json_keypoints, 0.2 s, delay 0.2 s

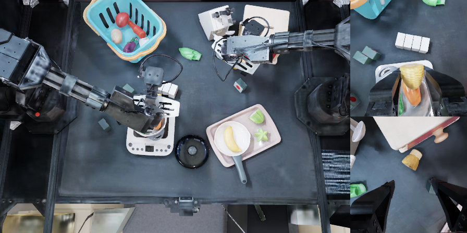R 131 -160 80, 27 -21 -94, -62 -79 0, 61. L -10 94 120, 58 -5 -82, -10 -99 -1, 28. Camera -314 27 1000, 27 1 -96, 1 -100 -1
{"right": {"points": [99.0, -135.4, 193.4, 156.1, -128.0, 80.5, 105.9, -192.1, 80.3]}, "left": {"points": [-79.3, 101.0, 218.1, -12.7, 70.7, 120.0, -7.8, 118.3, 120.3]}}

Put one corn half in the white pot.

{"right": {"points": [99.0, -135.3, 193.5, 156.3, -127.6, 80.6, 105.8, -192.2, 80.4]}, "left": {"points": [-116.6, 109.8, 236.2, -54.8, 98.5, 133.5, -54.3, 118.5, 133.5]}}
